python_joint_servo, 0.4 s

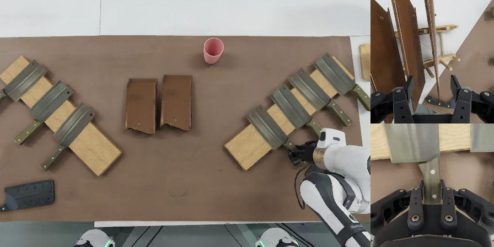R joints 14 -15 -22 -155 -2 147 -37, 423 -443 35, 11 8 -99, 54 -84 -1, 31. L joints 37 23 32 -80 -26 92 39, 317 968 216, 18 -20 -96, 55 -79 27, 58. Camera 436 -8 860, 12 0 -99, -1 -100 0
right.servo_j([0.237, -0.258, -0.385, -2.707, -0.034, 2.573, -0.654])
right.gripper.move(0.031)
left.servo_j([0.642, 0.403, 0.555, -1.403, -0.462, 1.597, 0.676])
left.gripper.move(0.058)

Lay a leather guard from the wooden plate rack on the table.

right.gripper.move(0.000)
left.servo_j([0.686, 0.543, 0.534, -1.259, -0.541, 1.571, 0.564])
